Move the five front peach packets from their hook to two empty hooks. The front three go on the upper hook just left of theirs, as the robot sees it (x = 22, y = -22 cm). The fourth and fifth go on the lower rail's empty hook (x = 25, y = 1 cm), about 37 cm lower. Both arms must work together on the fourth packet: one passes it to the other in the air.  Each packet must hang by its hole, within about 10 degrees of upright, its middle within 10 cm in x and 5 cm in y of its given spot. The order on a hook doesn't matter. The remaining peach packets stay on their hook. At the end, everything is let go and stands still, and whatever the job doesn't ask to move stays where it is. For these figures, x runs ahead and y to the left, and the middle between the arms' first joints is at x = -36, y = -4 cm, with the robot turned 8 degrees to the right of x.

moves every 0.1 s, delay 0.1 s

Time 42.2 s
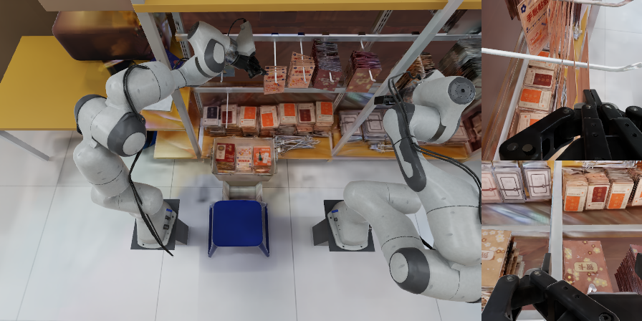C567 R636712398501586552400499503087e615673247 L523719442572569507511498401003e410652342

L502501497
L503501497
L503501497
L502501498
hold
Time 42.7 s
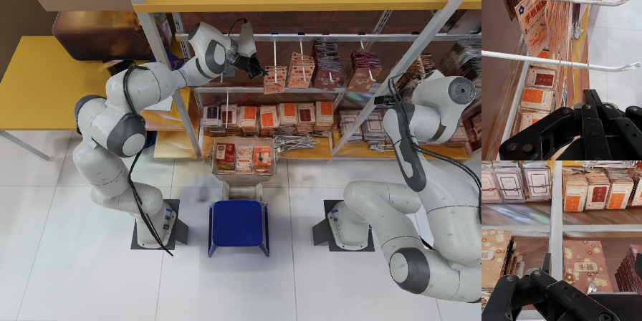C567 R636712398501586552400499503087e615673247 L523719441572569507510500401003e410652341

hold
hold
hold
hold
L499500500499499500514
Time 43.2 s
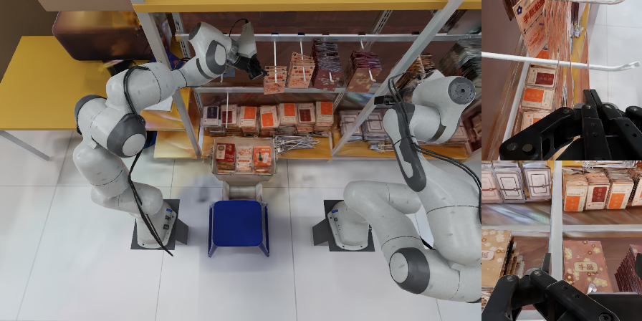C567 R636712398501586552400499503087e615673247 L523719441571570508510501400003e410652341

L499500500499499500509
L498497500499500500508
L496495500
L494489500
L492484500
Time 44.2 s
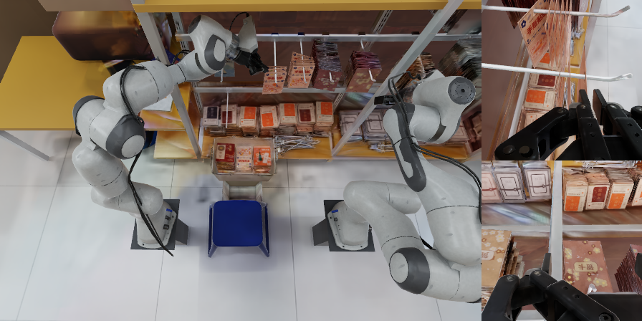C567 R636712398501586552400499503087e615673247 L525712441570571508509502400012e411652341

L568499523497510498500
L567505524497508498500
L562509522497507498500
L550513518497505499500
L539515513497503499500
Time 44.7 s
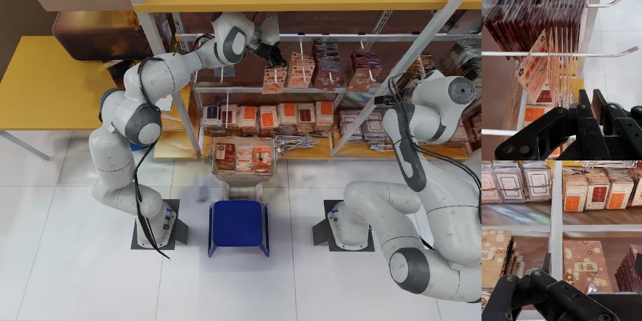C567 R636712398501586552400499503087e615673247 L545711445571570502501502400012e419661355

L525513511497502499500
L515511509498502500500
L508507508
L504505507
L503504506
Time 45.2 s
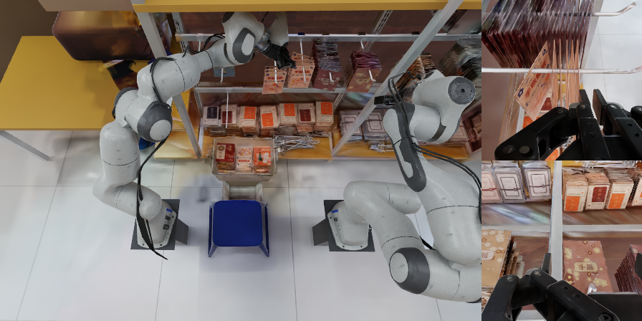C567 R636712398501586552400499503087e615673247 L553714447572570500500501400012e424667360

L503504505
L503505504
L503505504
L503505504
L502503503
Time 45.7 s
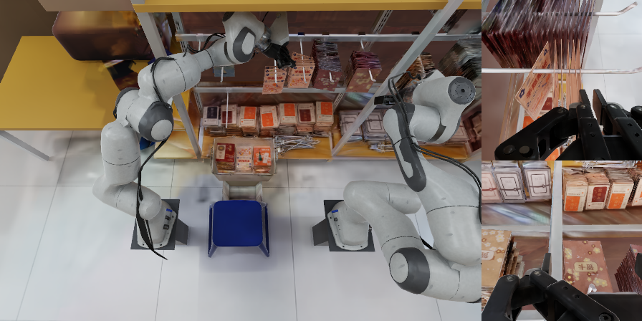C567 R636712398501586552400499503087e615673247 L553714448571570500499500400012e425668361

L502501502
hold
hold
L499499499
L498500499
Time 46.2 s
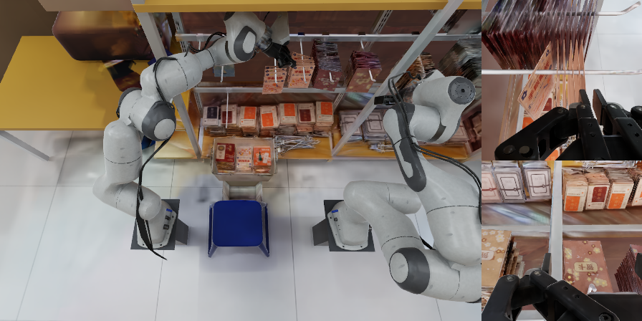C567 R636712398501586552400499503087e615673247 L554715449571570499498500400012e426670362

L498500499
L498500499
L498500499
L498500499
L498500499
L498502499
L498503499
L498506499499500500500
L498508499
L498510498
L499511499498500500500
L500510499
L500508500
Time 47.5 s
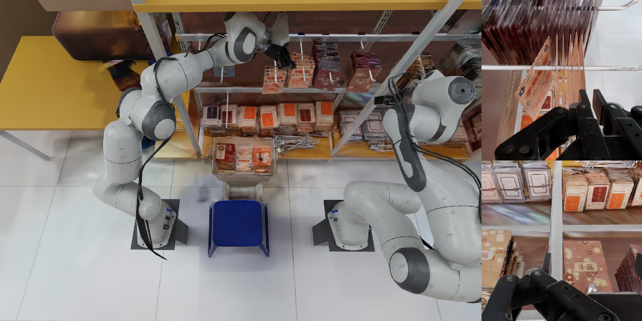C567 R636712398501586552400499503087e615673247 L553717448571571498498499400012e426670362

L500506500
L500505500
L501504500
L501504499
L501503499
L501503499
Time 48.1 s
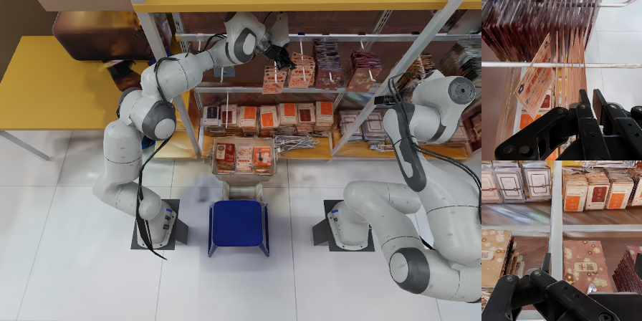C567 R636712398501586552400499503087e615673247 L553718449570571498498498400012e426670363

L501503500
L501502500
hold
hold
L502499500
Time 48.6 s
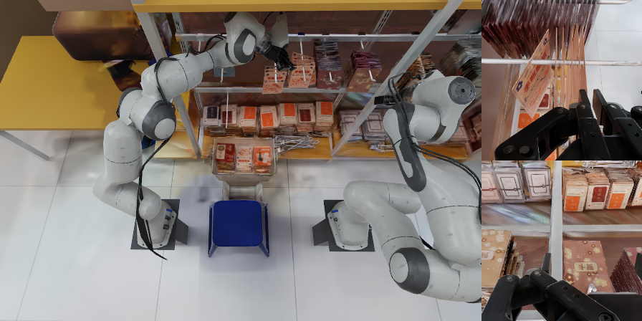C567 R636712398501586552400499503087e615673247 L553719448570571497499497400012e426670363

L502499500
L502499500
hold
hold
L501499499500500500488
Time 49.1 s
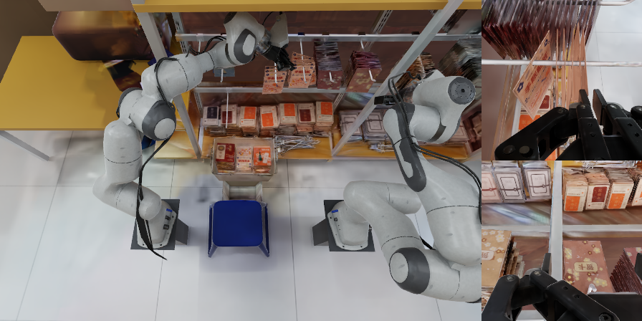C567 R636712398501586552400499503087e615673247 L553719449571570497498498400012e425670363

L501499500500500500488
L500500500500500500490
hold
hold
hold
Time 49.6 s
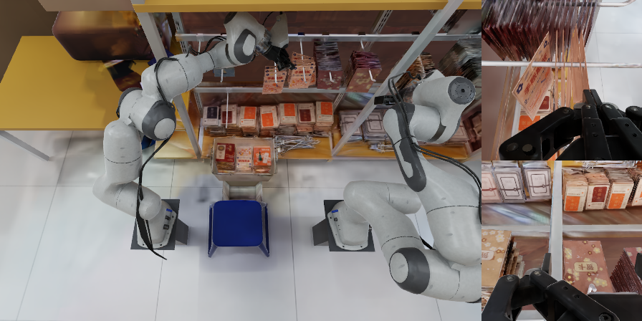C567 R636712398501586552400499503087e615673247 L553719448571570497498498400003e425670362

L500499499
L500498499
L499497494501500500497
L499497489
L498497480502500500497
L497497472
L496497465
L494497461
R495503499497502503500 L494497460496501501497
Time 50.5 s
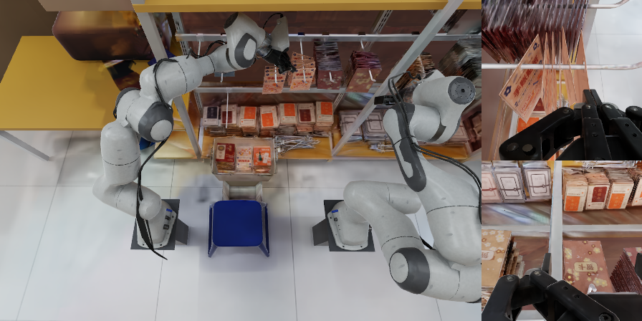C567 R636712398501586552400499503087e615673248 L554719444572569499499499400003e424667360

R489506498494504507500 L494497460492501501497
R475513495487509516492 L495496464486500501497
R463518493480513523492 L495495468482500502497
R452521493475516528489 L495491470480501503497
R447523494472518531494 L495487473479501503497
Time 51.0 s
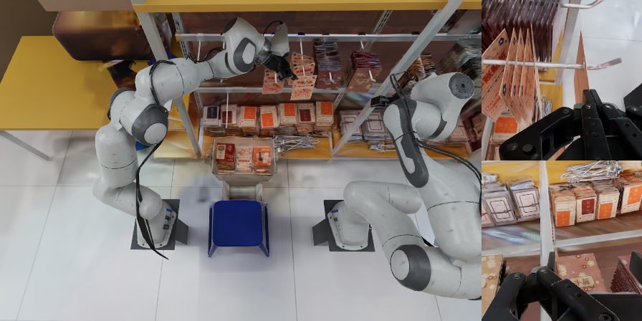C567 R630716395492591542402486513078e615670250 L554719434572568491498488401003e422664356

R445524495470519533490 L495482477480500503497
R444524495469519533494 L496479480481500502497
R445523495469519534490 L496478479484500502497
R445522494469519534494 L496477477487500502497
R446521493469519535490 L490478472492500502497
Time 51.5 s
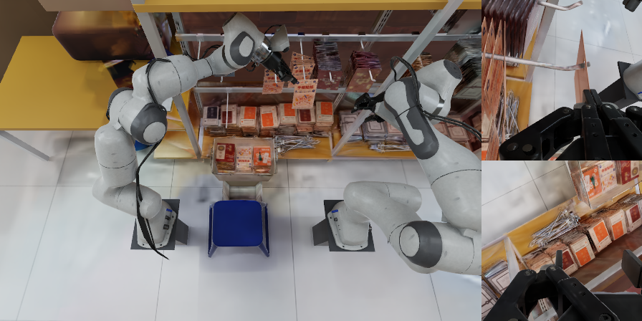C567 R611726391462592514419460544063e618659263 L553715426572565477498468405003e421663356

R445521492468519535494 L483480466496501502497
R445521492468520534490 L466490459503502501497
R445523491468520534494 L450500453509503501497
R444523491468519534491 L433514452516504501497
R443522492469519535495 L423524453522503501497
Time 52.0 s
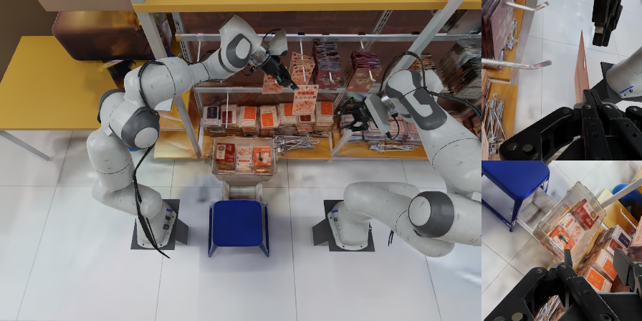C567 R592735388429570496453456576049e622651278 L550711414573563473493468406003e417657348

R441518499469519535491 L422534458522502501497
R440516505468519535500 L425540462520501502497
R439513510468519534494 L435548471514500502497
R439512514468519534500 L445552479509499502497
R440512516470517532500 L456553486505499501497
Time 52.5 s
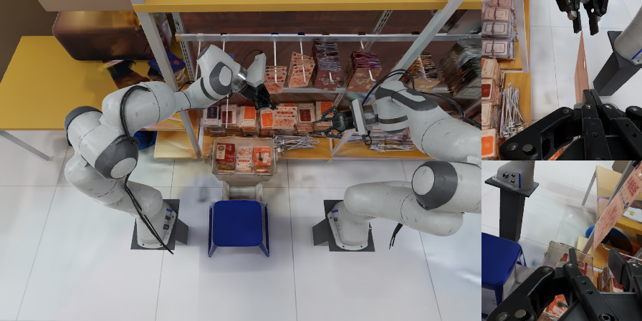C567 R570742388405532498490476597038e625647295 L529726400571568483488488401003e409647326

R442512517471516530500 L463551490503499501497
R448513515478511523500 L473538494
R452513514484507516500 L480525496
R462510510491504510500 L489509498
R471505509495501506500 L495499500
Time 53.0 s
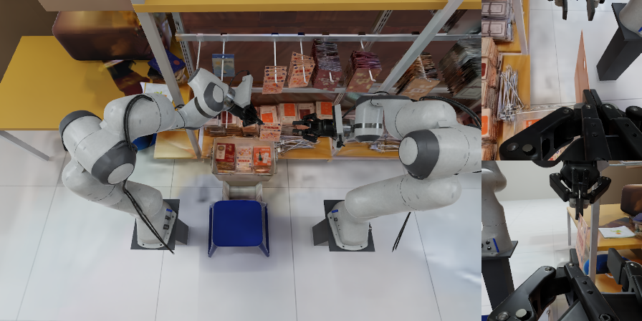C567 R550747393401505509510506599037e622645317 L518745396570570485489490401003e408647323

R482500506498500504500 L498493501
R490497505 L500491502
R494495503 L500490502
R496495501 L500490502
R496495500 L500491501
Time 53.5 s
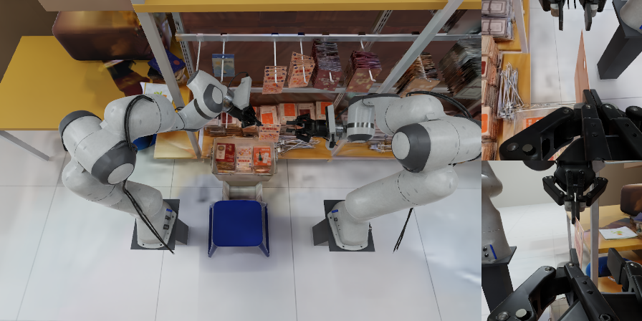C567 R545748395401503510510508599037e620646322 L517746396570570485489490401003e408647322

R496496500 L501492500
R496497500 L501495498
R497499500 L501497497
R498500500 L500500497
L500501498
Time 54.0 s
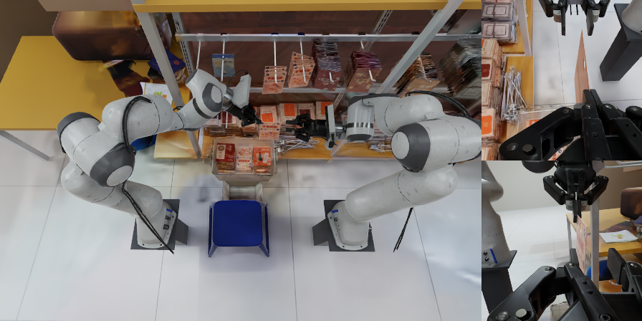C567 R544747395401501510510509599037e619646323 L517744396571569487490492401003e407646321

L499501499
L499501499
hold
hold
hold
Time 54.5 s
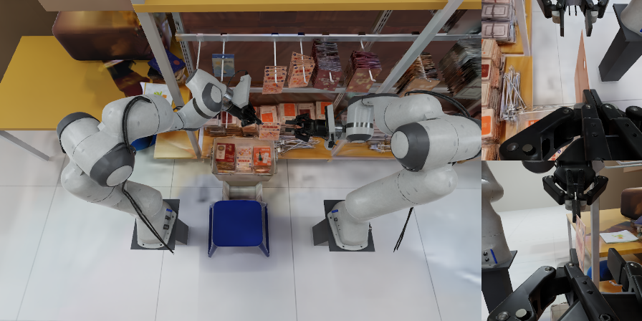C567 R544747395400501510510509599037e619646323 L517744396571569486489491401003e407646321

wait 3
R496499499
R492499498
R483499498500500499494
R476499498500500499494
R477501499500500499493
R480503501
